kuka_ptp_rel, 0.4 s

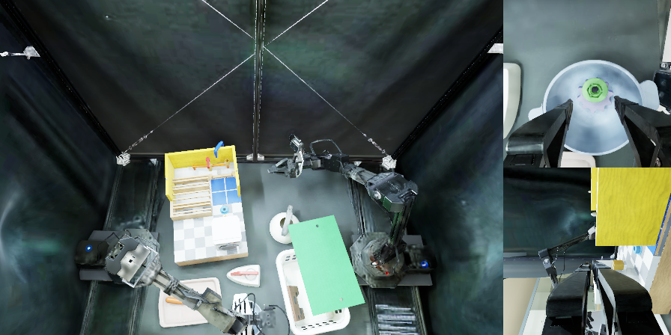R joints -59 20 23 106 75 -47, 279 -55 219, -17 99 1, 2 2 -100, 0. L joints -29 25 -1 14 52 -42, -211 14 73, 4 -32 -95, -100 -8 -1, 43. Camera -218 11 1244, 44 0 -90, 2 -100 0

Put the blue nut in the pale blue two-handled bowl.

L: PTP_REL {A1 -0.02, A2 -0.79, A3 -0.67, A4 -0.29, A5 1.35, A6 0.12}
L: GRIP(43.5)
